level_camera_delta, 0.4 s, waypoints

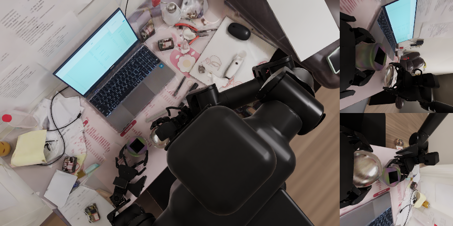R -47 1143 24, -58 70 -42, -60 -1 80, 94. L -137 1163 -9, 31 14 94, 95 0 -32, 83. Camera 1217, 0 99 11, 100 0 0

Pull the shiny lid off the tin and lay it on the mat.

R524538496500500498488 L500500500500500500489
